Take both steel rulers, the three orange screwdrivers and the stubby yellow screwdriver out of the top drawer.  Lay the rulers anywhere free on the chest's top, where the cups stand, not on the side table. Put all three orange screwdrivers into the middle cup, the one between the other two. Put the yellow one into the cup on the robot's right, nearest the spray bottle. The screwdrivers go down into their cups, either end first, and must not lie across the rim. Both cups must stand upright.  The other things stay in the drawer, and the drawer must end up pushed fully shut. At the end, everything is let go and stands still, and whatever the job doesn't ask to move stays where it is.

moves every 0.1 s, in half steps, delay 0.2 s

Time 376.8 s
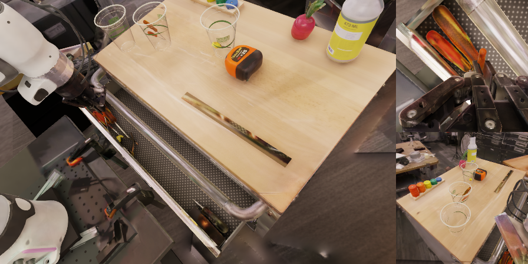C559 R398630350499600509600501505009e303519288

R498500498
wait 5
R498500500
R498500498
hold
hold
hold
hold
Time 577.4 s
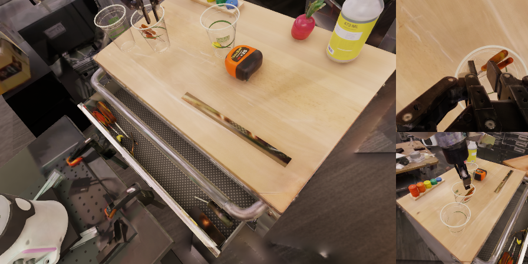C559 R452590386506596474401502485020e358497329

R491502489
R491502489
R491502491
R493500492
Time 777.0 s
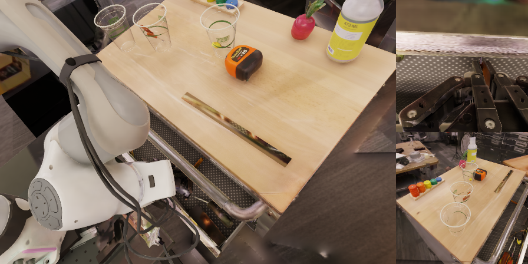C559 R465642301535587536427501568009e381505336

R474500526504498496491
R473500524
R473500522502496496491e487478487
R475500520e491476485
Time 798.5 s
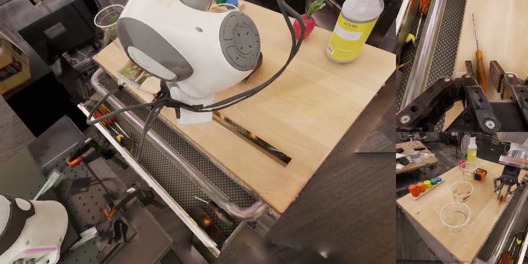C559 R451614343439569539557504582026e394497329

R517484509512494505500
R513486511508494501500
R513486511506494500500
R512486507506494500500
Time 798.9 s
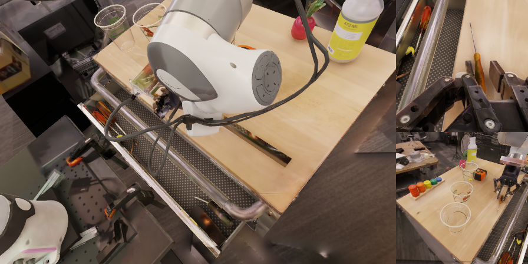C559 R451614344433559545557503582026e404499327

R514488503506496500500
R512490499
R508494495
R504496496
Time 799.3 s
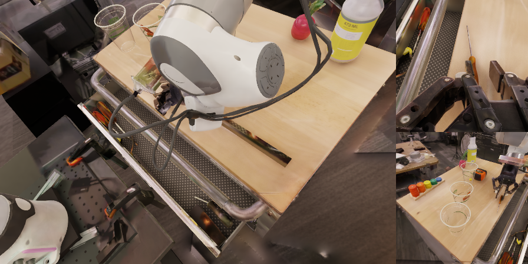C559 R452613345432558544555501584026e405500327

hold
hold
hold
hold
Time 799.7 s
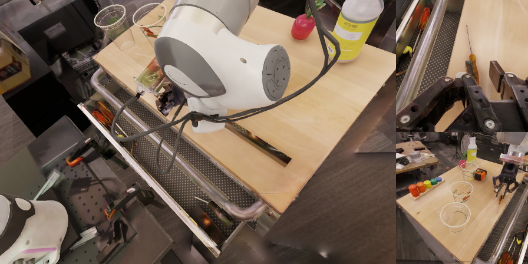C559 R453612344432557545555500584026e406500327

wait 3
R496502498498494500500
R495504492498486500500
R496506494500486500500
R498508496500492500500
R502508498500496500473
R502506496500498500473
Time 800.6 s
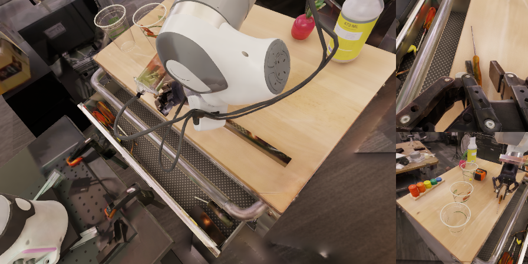C559 R451612344429558541550501586026e406500327

R504504496500498500476
R504502496500500500487
R504502498500500500489
R504502498500500500489
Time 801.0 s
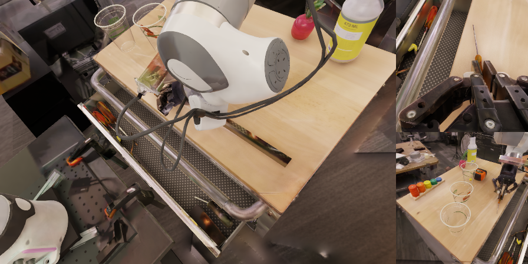C559 R451613344429558540550501587011e406501327

R504502498500500500489
R504502498
R502502498
hold
hold
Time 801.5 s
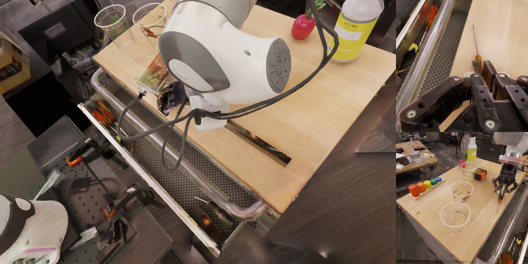C559 R452613344429558540549501587011e406501328

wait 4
R500504500500500500514
R500504500500500500508
R500506500500500500508
R500506502
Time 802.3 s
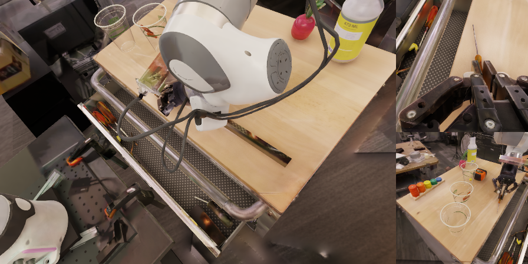C559 R452613343429558540549501587015e406501328

R500502504502500500481
R502500504502502500481
R502500506502502500485
R502500506502502500489
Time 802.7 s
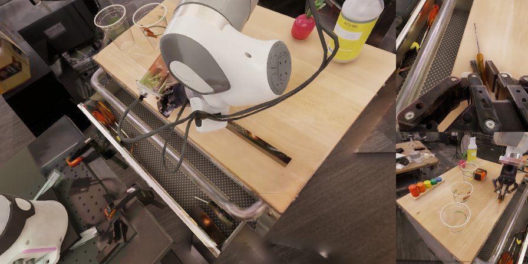C559 R451614343429558540549501587013e406502328

R502500506502502500489
R502500506502502500489
R502500506
R502500506
R502500506
R502500506
R502500506
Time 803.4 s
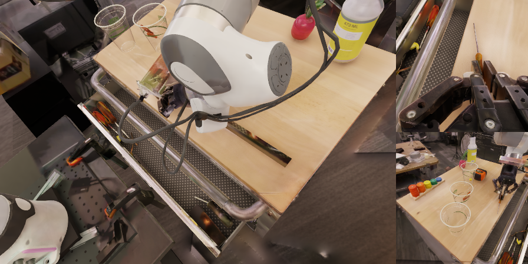C559 R451614343428557540549501587011e406502328

R502500506
R502500506
R502500506
R502500506
R502500506
R502500506
R502500506
R500482504500500498490
R500462502500500496490
R498448498493498484490
R493434492486496473490
R483428487479494461490
R469428486475494456490
R461432484475496454490
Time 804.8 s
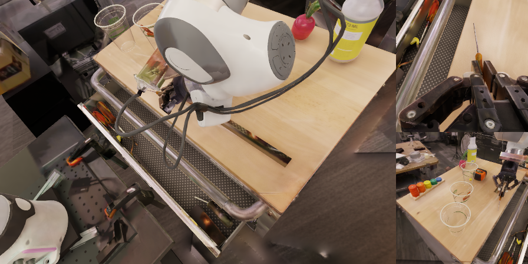C559 R454610342433564536547500588011e401499328

R457440479475498454490
R456450471475498456490
R458460465475500456490
R459472457473496456490
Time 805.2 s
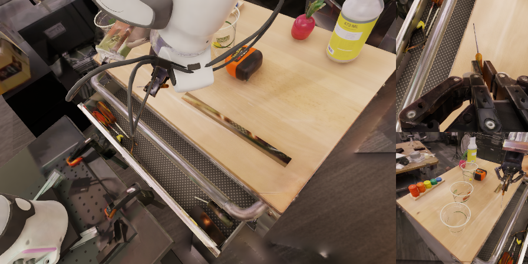C559 R453600341450583524542499591011e379491326

R465480450469494456490
R468490442463490456490
R472494438459488457490
R474498434457486455490
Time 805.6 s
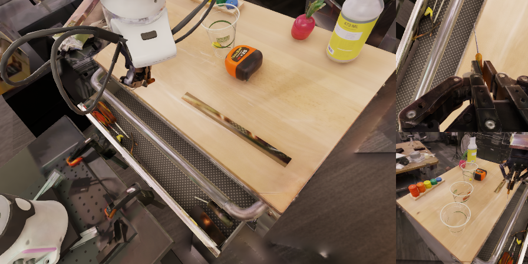C559 R449594339467594513537500593011e358490322

R473500430457484453490
R473502428457484453490
R475500427459484453490
R479502429459484453490
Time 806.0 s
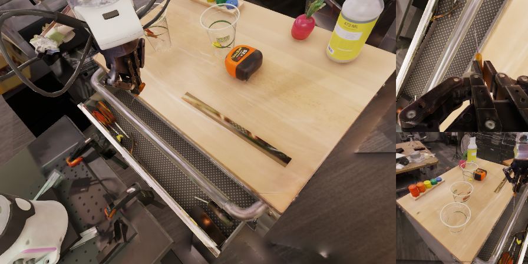C559 R444595333488599491527512595011e337501320

R482506433461484452490
R484522439468490464490
R486534441476494475490e432574468
R493542450483500487490e465550486
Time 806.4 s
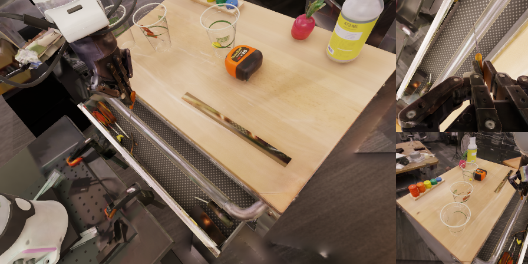C559 R440598327508596474521524595011e321513316

R500544462492504493490
R502540474498504496490
R503526484500504496490
R503522488
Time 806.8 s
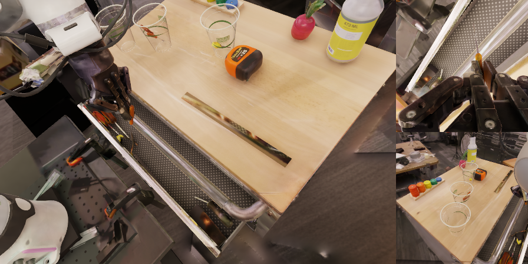C559 R439604322512593465520532593011e316520314

R501520490502504498490
R501520492
R501520490
R501520492502504500490
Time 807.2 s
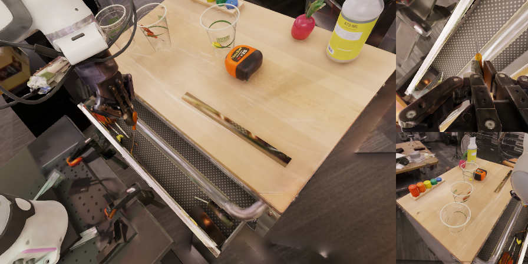C559 R439607321512593464520533592011e316521315

R499520492
R500516494
R502510498
R502506500
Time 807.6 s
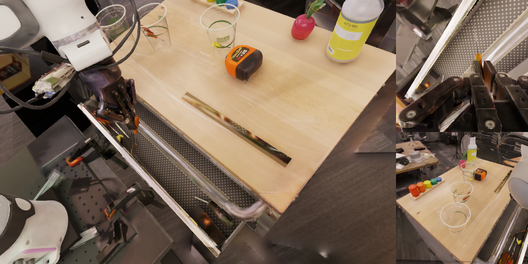C559 R438610320511592463520534592011e317522316

hold
hold
hold
hold
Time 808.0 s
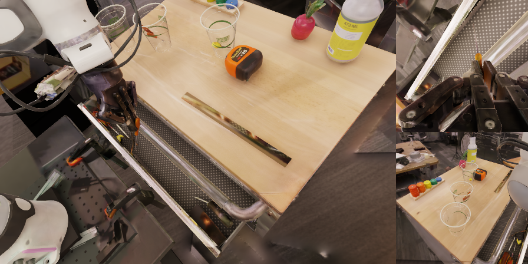C559 R438611320511592463520535592011e317522317

hold
hold
R496500496
R494500498
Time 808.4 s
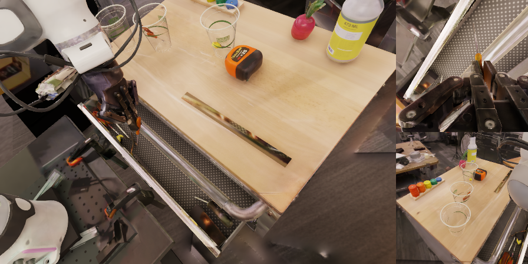C559 R439611320512592464521533592011e317522317

R494500500
R494498502
R496498502
hold
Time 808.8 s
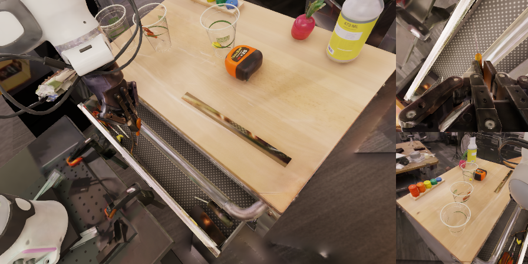C559 R439612320511593464521533592011e317521316

R498496500
R500496498
hold
hold
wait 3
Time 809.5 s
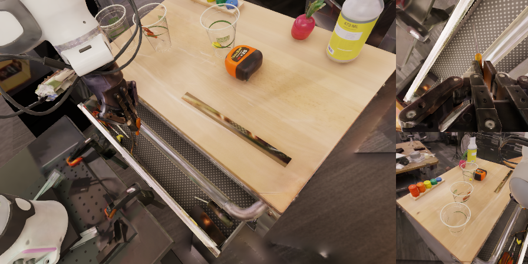C559 R439612320511593465522532592011e317521316

hold
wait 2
R498502500494514496490
R494506500487530491490
R490510501481542489490
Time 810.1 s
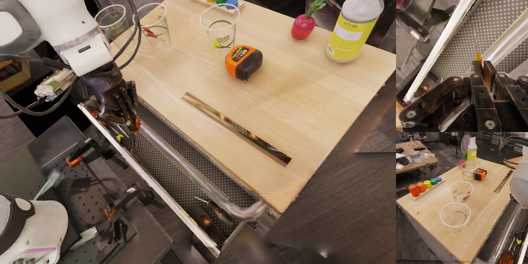C559 R439612320511593465522532592011e317521316

R486516503477546489490
R490518501475542490490
R498520494475538492490
R501522492478532493490
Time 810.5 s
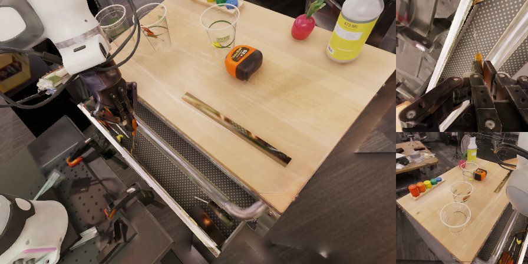C559 R435613320508590458542535584011e317522317

R501522490480528495490
R503518492484522497490
R499518492484520497490
R497518492484520497490
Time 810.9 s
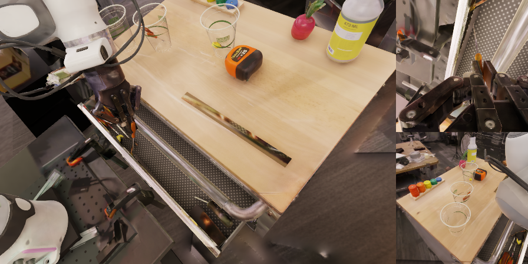C559 R435615320506588452553538576011e318526319

R497516492486518499490
R502512494488512501490
R504508494490508501490
R504508494490506503490
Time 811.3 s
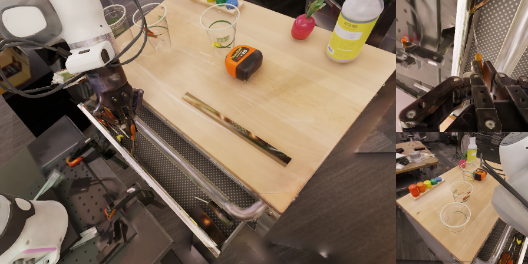C559 R434617319504586449559539570011e319528321

R504506496490504503490
R504506496490504503490
R506506498492504503490
R506504498
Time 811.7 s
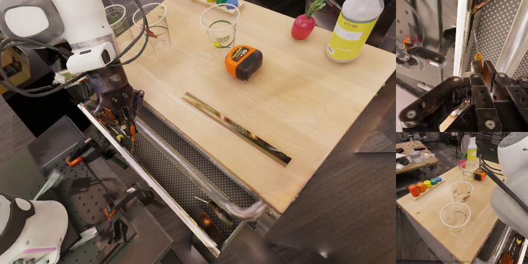C559 R433617319502585447561541568011e319529322

R504502498
hold
hold
R496498502
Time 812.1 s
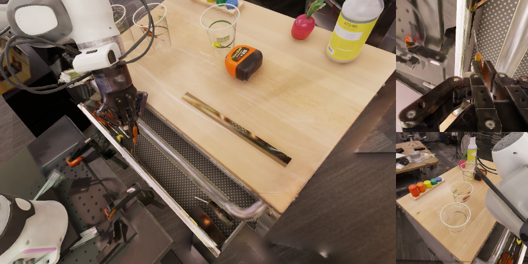C559 R435618318501583445562543566011e321532324

R496498500
R496498500
R496498500
R496498500
R496498500
R496498500
R496498500
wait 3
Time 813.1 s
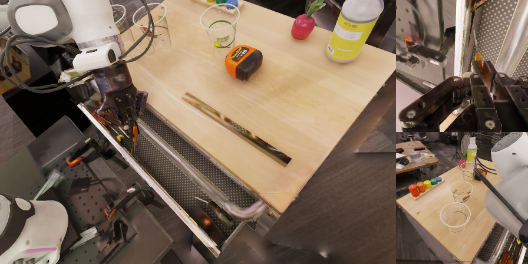C559 R435618319501583444561543566011e321532324

hold
hold
hold
hold
hold
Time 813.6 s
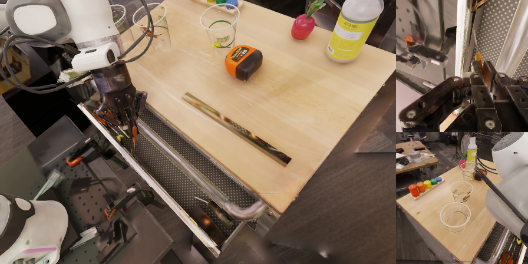C559 R434617318501583445562543566011e321532324

hold
hold
hold
hold
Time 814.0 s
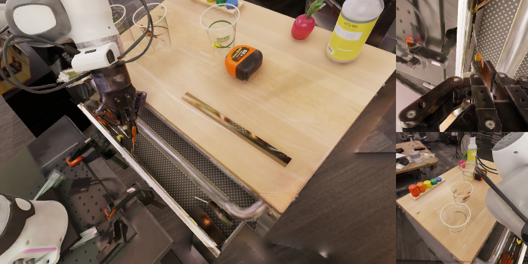C559 R434617318500583445561543566011e321531324

R502506498
R500510498
R498514496
R496518496
R494520496
R494524496
R496526498
R496528498
R496526498511498489490
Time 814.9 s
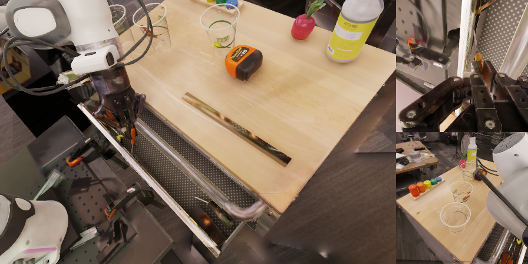C559 R433618317500583444561544566011e320532323

R496522498519496481490
R492518495524492472490
R487514491528490466490
R489510489529488460490
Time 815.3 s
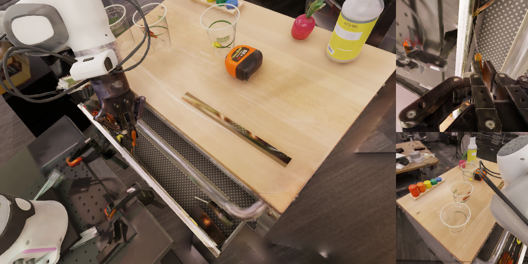C559 R433620317504585448561539569011e317532320

R491508487529486458490
R499506488529486456490
R505504488529484454490
R514500493525482452490e444534349
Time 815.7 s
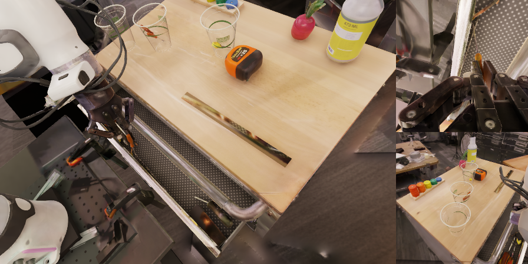C559 R430622316521590461560520577011e306533304

R518498497521480451490e457538354
R518496501516486463490
R514496505513492477490
R514496505509500487490
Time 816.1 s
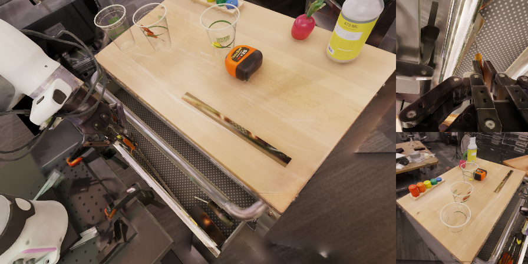C559 R429623315542587473553500585011e298535284

R516498507507504492490
R516500507508506493490
R514502507508504495490
R514502505506504496490
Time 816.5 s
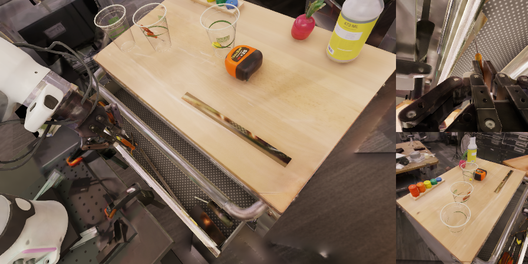C559 R430622315548584477550495587011e296536276

R512502503
R508500503
R504500506
R502500506
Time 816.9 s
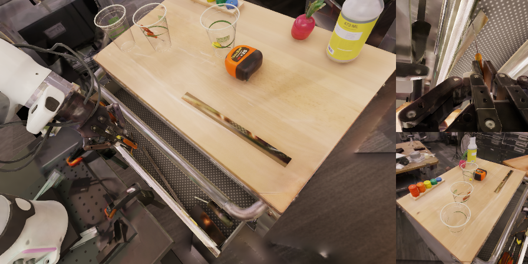C559 R431622315549584478551493586011e296537277

R500500506
R498500506
R498500504
hold
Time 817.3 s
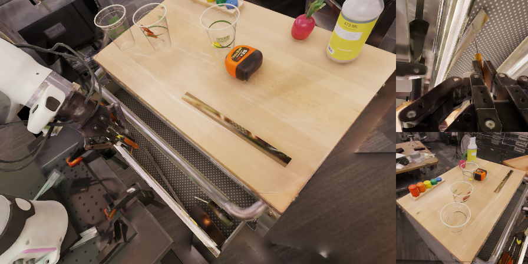C559 R432622315550584478551492586011e296537278

hold
hold
hold
hold
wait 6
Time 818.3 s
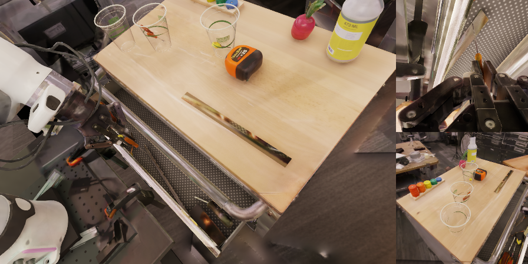C559 R431622316550584478551492586011e296538278

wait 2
R508498493494508506490
R513496489489516511490
R529496478487518513490
R540496473489518513490
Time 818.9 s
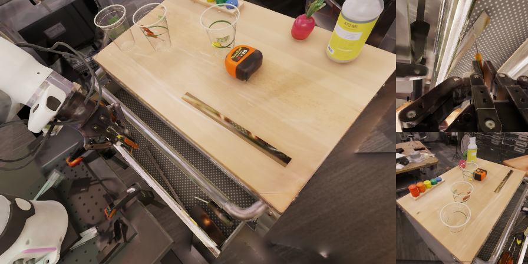C559 R431623315548584476552494585011e296538279

R548498467491516511490
R548498463489514511490
R546498463489510511490e543492601
R544498463489508511490e544490595
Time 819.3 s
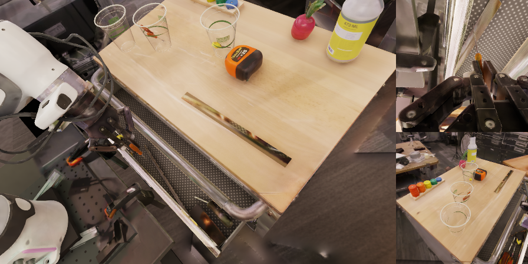C559 R437622309540585467563501578011e300538293

R540500465493506510490
R536500468495502508490
R532500470495500508490
R532500470496498506490
